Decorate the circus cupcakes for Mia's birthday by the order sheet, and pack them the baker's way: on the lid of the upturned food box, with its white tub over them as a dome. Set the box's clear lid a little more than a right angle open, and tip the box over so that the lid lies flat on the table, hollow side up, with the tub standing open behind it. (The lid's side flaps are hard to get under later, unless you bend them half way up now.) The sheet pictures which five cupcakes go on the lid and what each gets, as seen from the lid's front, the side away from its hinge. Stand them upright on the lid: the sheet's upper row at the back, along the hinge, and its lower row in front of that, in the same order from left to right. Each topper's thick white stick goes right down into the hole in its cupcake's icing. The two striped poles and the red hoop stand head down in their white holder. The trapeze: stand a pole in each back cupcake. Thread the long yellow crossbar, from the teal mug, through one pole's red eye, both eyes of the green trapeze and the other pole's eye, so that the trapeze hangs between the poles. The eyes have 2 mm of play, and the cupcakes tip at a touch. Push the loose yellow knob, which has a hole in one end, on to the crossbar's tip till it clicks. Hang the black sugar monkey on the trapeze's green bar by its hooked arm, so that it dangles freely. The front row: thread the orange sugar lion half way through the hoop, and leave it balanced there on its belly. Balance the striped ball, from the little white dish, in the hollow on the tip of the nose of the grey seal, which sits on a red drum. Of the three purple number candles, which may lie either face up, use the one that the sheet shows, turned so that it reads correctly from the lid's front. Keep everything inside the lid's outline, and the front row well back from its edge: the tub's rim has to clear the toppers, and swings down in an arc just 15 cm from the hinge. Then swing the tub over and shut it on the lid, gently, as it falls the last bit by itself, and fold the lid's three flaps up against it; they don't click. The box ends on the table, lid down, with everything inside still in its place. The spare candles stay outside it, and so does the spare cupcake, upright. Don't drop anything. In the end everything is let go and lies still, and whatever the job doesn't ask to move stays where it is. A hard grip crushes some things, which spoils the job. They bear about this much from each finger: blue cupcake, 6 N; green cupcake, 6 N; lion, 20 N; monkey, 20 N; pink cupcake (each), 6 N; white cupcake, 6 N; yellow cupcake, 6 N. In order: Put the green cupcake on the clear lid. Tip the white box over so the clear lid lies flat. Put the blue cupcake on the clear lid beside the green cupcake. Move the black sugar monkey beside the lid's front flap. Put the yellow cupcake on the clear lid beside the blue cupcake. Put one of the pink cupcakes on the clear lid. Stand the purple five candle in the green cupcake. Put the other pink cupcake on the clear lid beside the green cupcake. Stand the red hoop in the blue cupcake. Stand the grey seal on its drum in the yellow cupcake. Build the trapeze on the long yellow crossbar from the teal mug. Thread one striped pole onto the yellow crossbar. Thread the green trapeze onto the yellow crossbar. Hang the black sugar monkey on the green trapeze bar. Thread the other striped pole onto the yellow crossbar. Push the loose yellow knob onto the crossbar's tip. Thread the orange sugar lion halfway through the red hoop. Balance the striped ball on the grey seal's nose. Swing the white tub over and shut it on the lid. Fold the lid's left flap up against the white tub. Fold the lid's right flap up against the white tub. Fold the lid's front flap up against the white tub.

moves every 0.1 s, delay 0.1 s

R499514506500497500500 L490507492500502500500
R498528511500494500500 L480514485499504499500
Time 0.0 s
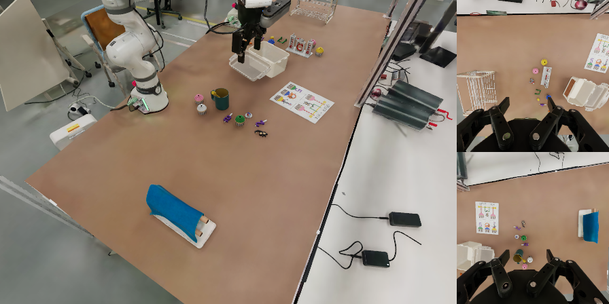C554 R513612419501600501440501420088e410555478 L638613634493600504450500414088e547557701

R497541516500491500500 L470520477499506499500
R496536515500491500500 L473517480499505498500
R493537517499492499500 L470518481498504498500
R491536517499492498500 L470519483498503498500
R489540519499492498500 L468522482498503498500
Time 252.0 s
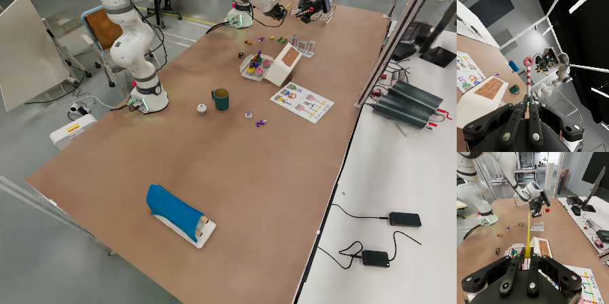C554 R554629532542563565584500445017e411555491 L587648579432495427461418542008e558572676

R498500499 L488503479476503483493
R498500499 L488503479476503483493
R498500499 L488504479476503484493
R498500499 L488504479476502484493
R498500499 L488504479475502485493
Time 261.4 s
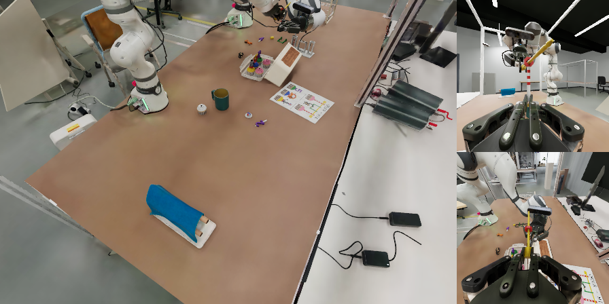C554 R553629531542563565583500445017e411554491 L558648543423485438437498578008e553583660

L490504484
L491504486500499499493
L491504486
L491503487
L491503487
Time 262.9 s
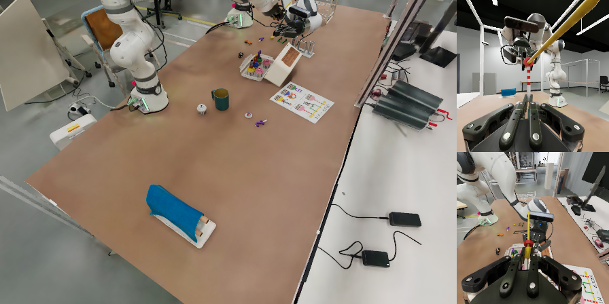C554 R553629532542563565584500445017e411554491 L553649534424486437436499577008e551586656

L501502501
hold
hold
hold
hold
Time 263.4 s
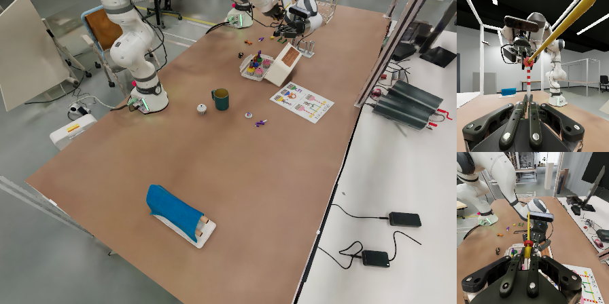C554 R553629531542563565584500445017e411554491 L553649534424486437436499577008e551586656

L499500501500500500516
L500500501500500500516
L500500501500500500515
L500500501500500500505
hold
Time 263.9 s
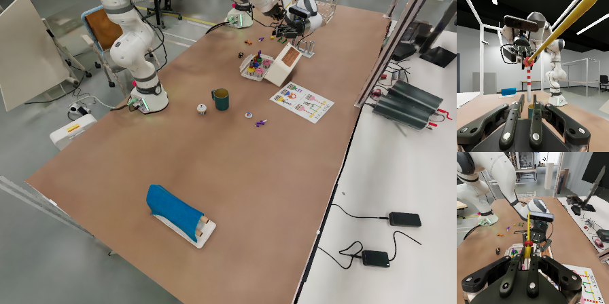C554 R553629531542563565584500445017e411554491 L553649534424486437436499577024e551586656

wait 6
L511501510
L523504520
L528505526504501501500
L528506531508502503500
L519506530515503505500
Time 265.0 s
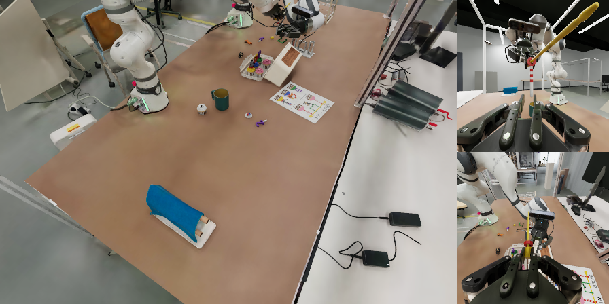C554 R553629531542563565584500445017e411554491 L559651537425488435435497576024e552586657

L511505527520504506500
L504504526524504507500
L501502527526503507500
L502504528528501507500
L502506529528499506500
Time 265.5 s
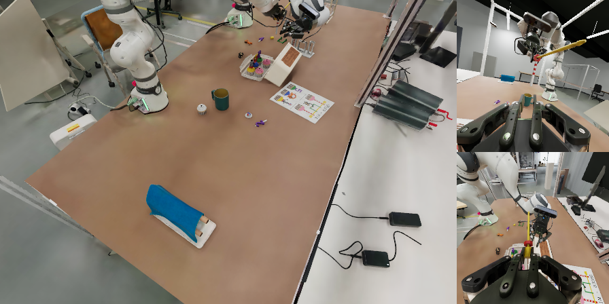C554 R553629531542563565584500445017e411554491 L565655545423498436439473575024e553584660

L502508531529498506500
L501509532529498506500
L501509534529497506500
L501510535528496506500
L501511536528495505500
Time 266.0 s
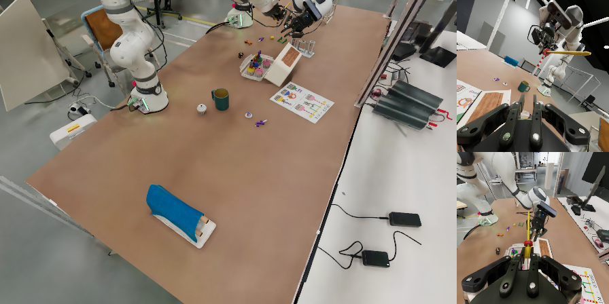C554 R553629531542563565584500445017e411554491 L568659554424513437442443558024e551577664

L501511538528495505500
L501512539528494505500
L501512539528493506500
L501512540527493506500
L501513541527492505500e493478528
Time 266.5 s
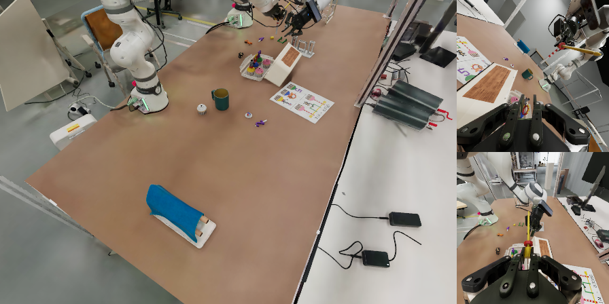C554 R553629531542563565584500445017e411554491 L571665565427529438444423531024e548572670

L502513542527491505500e493478529
L502513542526491505500
L502511543525490505500
L503512544525489505500
L503513544525488504500
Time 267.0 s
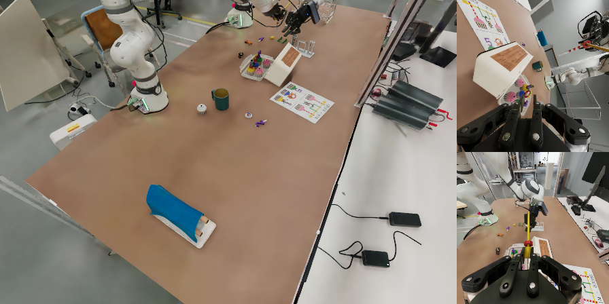C554 R553629531542563565584500445017e411554491 L574672578431543442449414496024e546566676

L502513544525488504500
L500513544525488504539
L500513543524487503539
L500513543524487503535
L501513542523486503526
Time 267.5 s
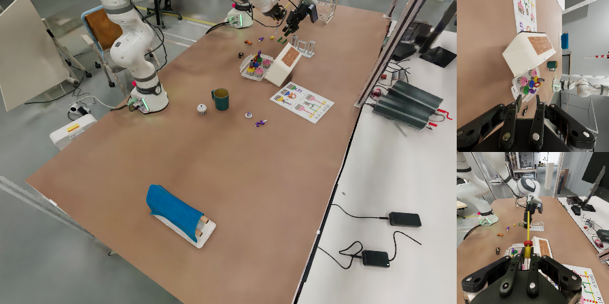C554 R553629531542563565584500445017e411554491 L578678593437557446459418461041e544562682

L501513542523486502516
L501514542522485502506
L501514541522484502500
L500513541521484501500
L500513540521483501500
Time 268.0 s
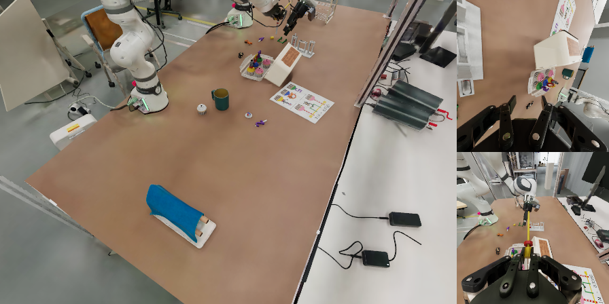C554 R553629531542563565584500445017e411554491 L580686607445569453474432431062e542559688

L500512539520483500500
L501512538520482500500
L501512537519482500500
L501512535518482500500
L501511534518482499500
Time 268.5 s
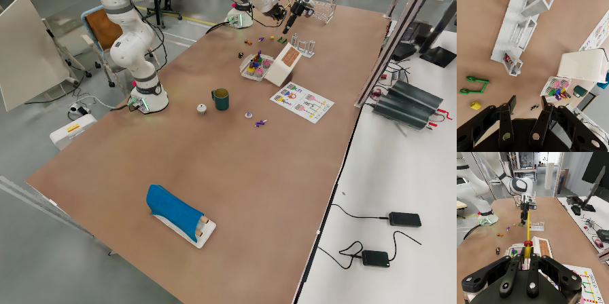C554 R553629531542563565584500445017e411554491 L583692620454579460495453412062e540557694

L501511533518481498500
L501511532517481498500
L501510530516480497500
L501510529515480497500
L501510527515479497500
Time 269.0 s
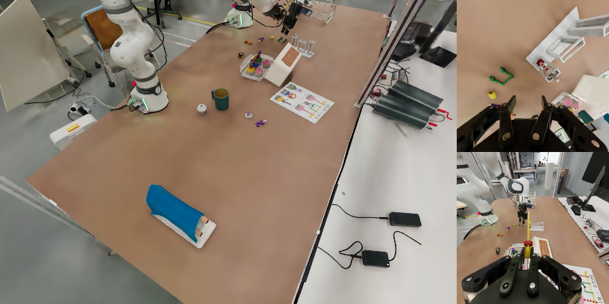C554 R553629531542563565584500445017e411554491 L585699632463588469520475405062e539555698

L501509525514479496500
L501509523514479496500
L501508520513480495500
L500504514509486496500
L499503511507487496500
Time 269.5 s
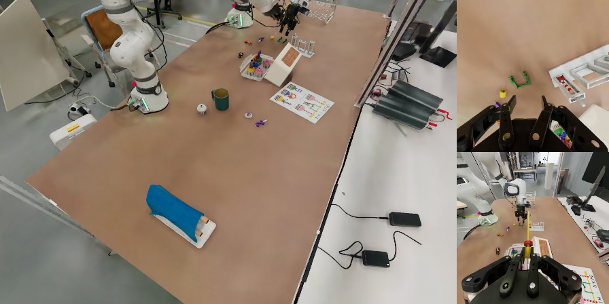C554 R553629531542563565584500445017e411554491 L586704641473594478547493412062e538555701

L500502509506488495500
L500502509506489495500
L499501506505492496500
L499501505505492496500
L500501504505490495500
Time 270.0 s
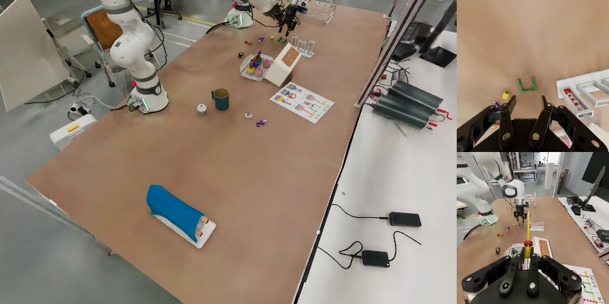C554 R553629531542563565584500445017e411554491 L587706644479596483561499421062e538554701

L500502505506489494500
L499502504504491495500
L498500501502496496500
L498498499500499497500
L498497498
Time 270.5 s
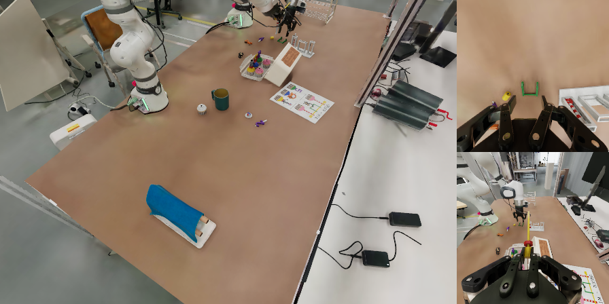C554 R553629531542563565584500445017e411554491 L587708647484598487572502430062e538554701

L499496497499502497500
L498496497499503497500
L498496497499503498500
L498496497499502498500
L499497499
